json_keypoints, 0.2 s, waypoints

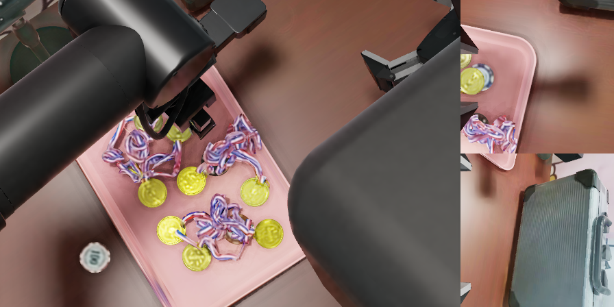R 260 -224 148, 80 15 -58, 17 -99 -1, 107. L 341 19 57, 0 -4 -100, -99 -14 0, 53. Camera 132 101 946, 14 -11 -98, -60 -80 0
{"right": {"points": [163.8, -241.5, 217.2, 249.7, -161.6, 149.0, 271.0, -286.4, 147.2]}, "left": {"points": [340.6, 23.0, 176.5, 304.7, 13.7, 56.8, 376.7, 23.7, 56.5]}}

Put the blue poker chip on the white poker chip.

{"left": {"points": [340.1, 22.8, 144.5, 303.8, 13.0, 24.8, 376.3, 23.2, 24.4]}}
